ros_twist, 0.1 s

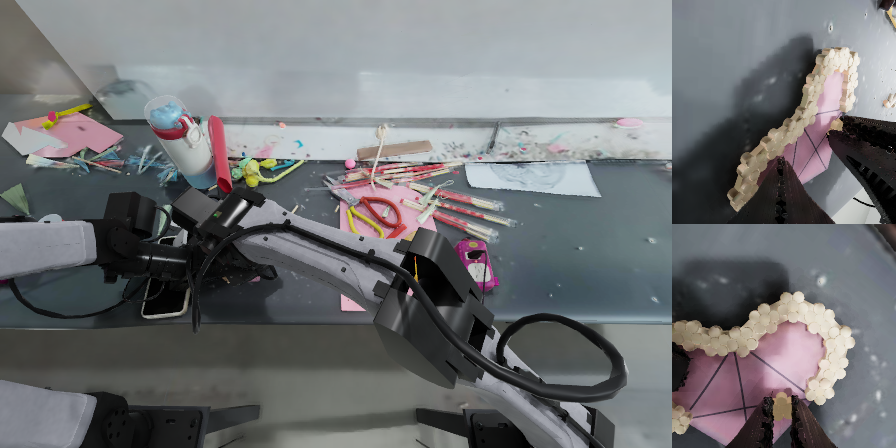R 283 161 16, 21 14 -97, 59 -81 1, 11. L 271 217 13, 16 -69 -71, 14 -69 71, 0. Camera 57 -4 562, 51 1 -86, 1 -100 -1

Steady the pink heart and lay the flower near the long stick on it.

right_twist: {linear: {x: 0.005, y: -0.007, z: 0.000}, angular: {x: 0.02, y: 0.00, z: 0.05}}
right_gripper: {position: 0.023}
left_twist: {linear: {x: 0.000, y: 0.000, z: 0.000}, angular: {x: 0.00, y: 0.00, z: 0.00}}
left_gripper: {position: 0.000}
